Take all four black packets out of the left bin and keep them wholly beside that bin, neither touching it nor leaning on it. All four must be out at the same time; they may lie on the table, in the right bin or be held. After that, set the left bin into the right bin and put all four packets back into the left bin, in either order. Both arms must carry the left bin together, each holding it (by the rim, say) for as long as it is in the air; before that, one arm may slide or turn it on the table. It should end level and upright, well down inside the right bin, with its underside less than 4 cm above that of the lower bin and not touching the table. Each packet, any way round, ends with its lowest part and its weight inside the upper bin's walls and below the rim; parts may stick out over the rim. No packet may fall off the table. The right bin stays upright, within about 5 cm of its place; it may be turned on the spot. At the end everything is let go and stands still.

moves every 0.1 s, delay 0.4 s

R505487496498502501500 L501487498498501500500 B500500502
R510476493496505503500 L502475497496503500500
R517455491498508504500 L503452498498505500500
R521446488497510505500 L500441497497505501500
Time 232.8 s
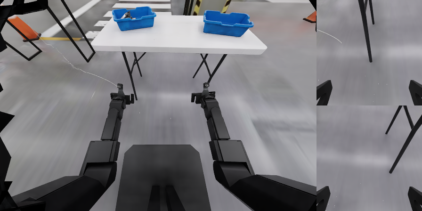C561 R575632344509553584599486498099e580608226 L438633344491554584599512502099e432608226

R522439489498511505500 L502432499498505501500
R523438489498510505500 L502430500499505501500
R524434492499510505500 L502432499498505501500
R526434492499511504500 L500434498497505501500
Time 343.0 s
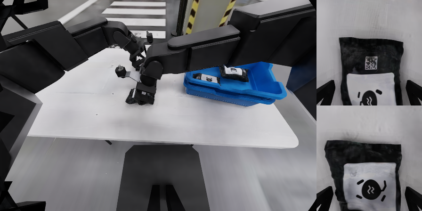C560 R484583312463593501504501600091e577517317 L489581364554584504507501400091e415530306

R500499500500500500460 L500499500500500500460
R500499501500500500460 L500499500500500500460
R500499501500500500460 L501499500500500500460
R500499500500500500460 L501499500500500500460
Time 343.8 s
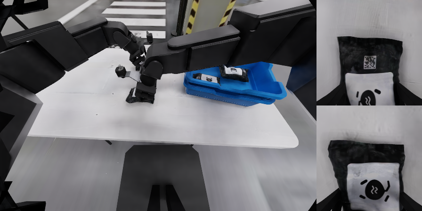C560 R484583312463593501504501600063e577516317 L489581364554584504507501400057e415530306

R509437503503502503490 L505447500502504499490
R521442503503503503490e532476488 L514447497502505500490
R531453503502503502490e539483486 L521455494502505500490
R533466500500503502490 L529467489501506500490
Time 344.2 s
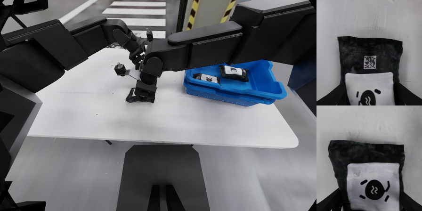C560 R485576311465594499505503600063e579513316 L489576364555584502507498400057e416527306

R533473500 L529475489501506500490
R533478500502501501490 L528480489501505500490
R535481501 L528482489501505500490
R536484499501502501490 L529484488501505500490
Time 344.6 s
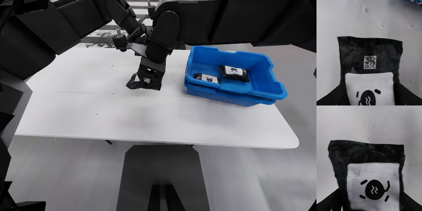C560 R491558310464593502509502600063e586504309 L492557360555584501502500400057e415516305

R536485500502503501490 L530485488500505500490
R537488499 L530488487500505500490
R536489499501502501490 L530490489501504500490
R537491501501503501490 L530491488501505500490
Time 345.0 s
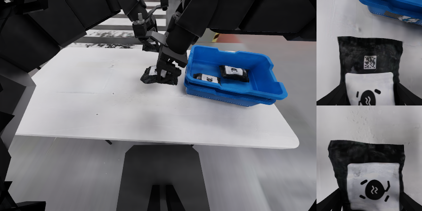C560 R505553310464593503511501599063e600501302 L502552357555584499498500400057e420513307

R537491500 L530491488501505501490
R537491500502502501490e531494469 L530492488501504500490
R537492501501503501490e529494468 L529493489501504500490
R537494500501503501490 L528495489501505500490
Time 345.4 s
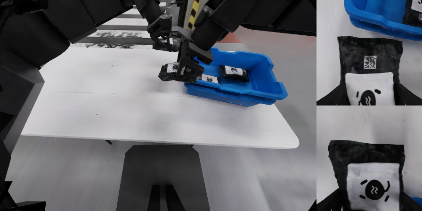C560 R519552311464593504514501599063e613501293 L513550353555583496493499400057e427512310

R537497500500504501490 L529495489501504500490
R538497501500504500490 L529495491501503500490
R538498501500503500490 L526495493501503501490
R538499502500504500490 L527496494501503501490
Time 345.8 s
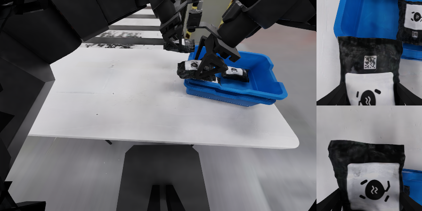C560 R533550311463593505515500599063e624501282 L525549349554584492487499401057e435511312

R539500503500505500490 L528496494
R539501503500504501490 L527498494501502501490
R539501503500504501490 L526500494501503500490
R539505504499505500490 L525503495501503500490
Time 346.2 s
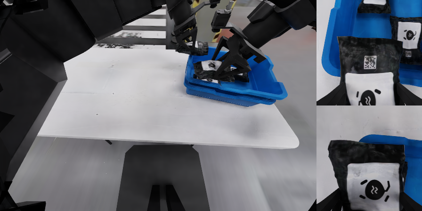C560 R547550311464593507517500599063e633503271 L537548345554583490482499402057e444511314

R539508503499505500490 L524507495501503501490
R537512502500505500490 L522514495
R538514502500505500490e509501476 L521518495500502500490e521512500
R532518501499504500490e506501481 L514524495499503500490
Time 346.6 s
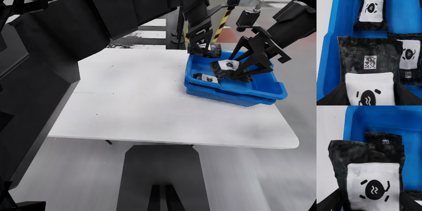C560 R561551311463593508519500598063e639505260 L548549342554583488478500402057e454511315

R527518502499505500490 L510523498
R517510501500503501490 L505514501500501500490
R512513500 L502512501
R507514500 L501512501
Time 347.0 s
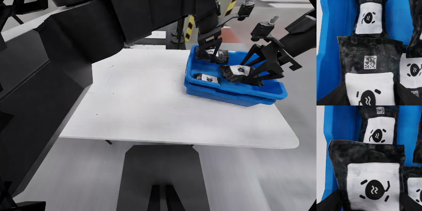C560 R574558312465593508522500597063e642506253 L556557339553584487474501403057e462514315

R506514498499502500490 L500513499
R506511498 L500511500499501501490
R505506498 L500506500
R504506498 L500505501
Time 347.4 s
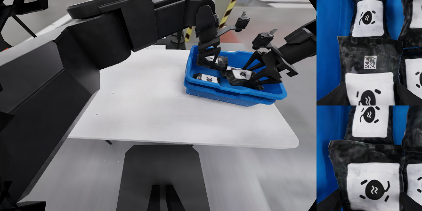C560 R582565316464593510524499597063e646509253 L562564342553583486473501404057e468520318

R504506499 L499506500
R504508498 L498508500
R504508499 L499508500
R504507499 L499507501
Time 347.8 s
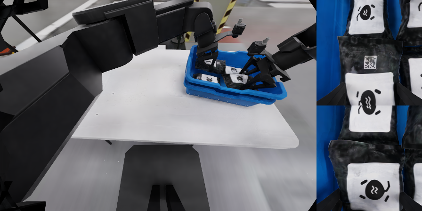C560 R582568316464593510524499597063e646510254 L562566342553584485472500404057e469522318

R503503499 L499504501
R503501498 L499502500
R503501498
R503501498
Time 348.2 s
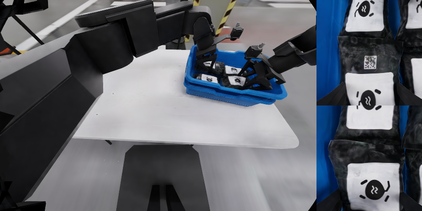C560 R582571316464593510524500597063e646511254 L562569342553584485472500404057e469523318

R503501498
R503501498
R503500498
R502500499
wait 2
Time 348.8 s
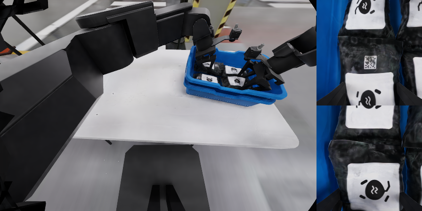C560 R583571316464593510525500597063e646511254 L562570342553584485472500404057e469523318

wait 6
R500499500500501500521 L500499500500500500521
R500499500500501500521 L500499500500500500521
R499499499500500500518 L500499500500500500518
R500499500
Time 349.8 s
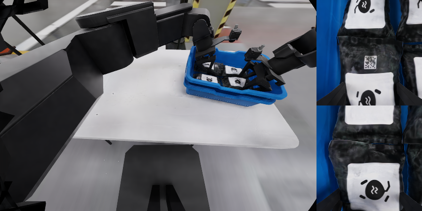C560 R583572315464593509525500597063e647511253 L562570342552584485472500404057e469523318

hold
hold
hold
R500488500 L500486500
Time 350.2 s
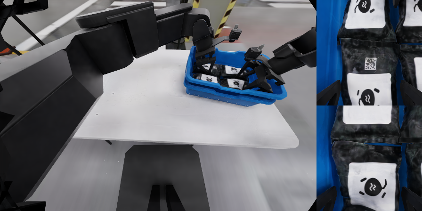C560 R583572316464593510526500596082e647511253 L562570342552584485472500404076e469523318

R500477500 L500473500
R500463502 L501460501504500496500
R500453503 L501454501508500494500
R501449504504500501500 L495450500507501495500
R503451503503500501500 L491448502505501496500
R508459501 L486455504500500499500
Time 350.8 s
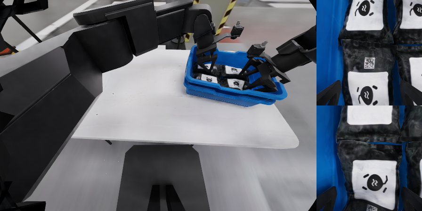C560 R584566314465593507527503596082e647510252 L562563342553584486473501404076e468519318

R513466502503500500500 L479466506496500503500
R512479501 L482484509497499503500
R510489502503502500500 L487493512499497502500
R507495500 L488498508498498502500
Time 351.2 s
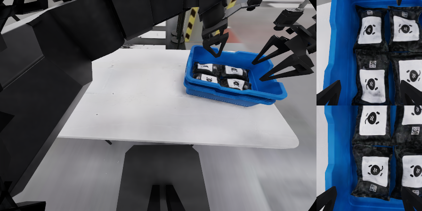C560 R584548314464593507526502597082e647507250 L560546342556582489472506404076e464512318

R507495500 L489497506
R506495501e499491495 L490497507499498501500
R504494502e499491497 L493497506e498490498
R504497501 L496497505e500490498
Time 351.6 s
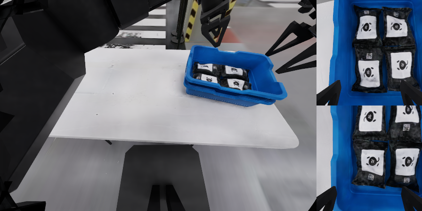C560 R588545313465593509526501596082e647505248 L555542343553583485471501404076e463508317

L496496505
L497496504
L497497504
L497496503
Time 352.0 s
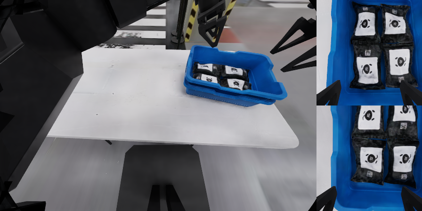C560 R589543314465593510526499597082e647504246 L554542343552584485471500404076e462507317

L498497502
L499497501
hold
hold
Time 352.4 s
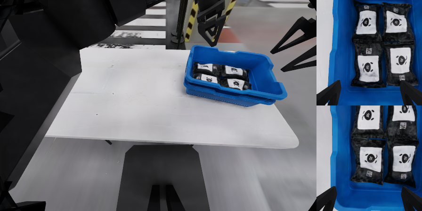C560 R589543314465593510526499596082e647504246 L553542344552584485472500404076e462506317

hold
hold
hold
hold
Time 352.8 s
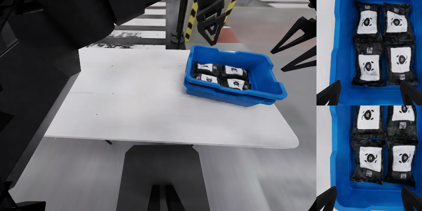C560 R590543314465593511527499596082e647504246 L553541344553584485472500404076e462505317

hold
hold
hold
hold
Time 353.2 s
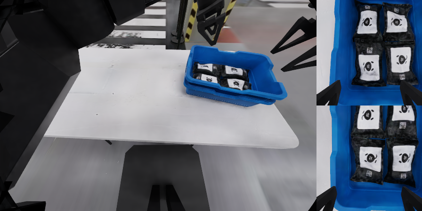C560 R590543314465593511527499596082e647504246 L553541344553584485472500404076e462505317

hold
hold
hold
hold
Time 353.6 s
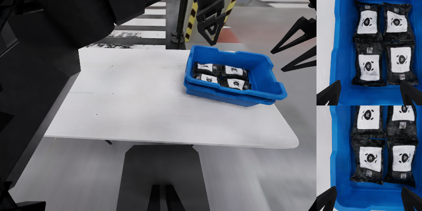C560 R590543314465593511527499596082e647504246 L553541344552584485472500404076e462505317

done
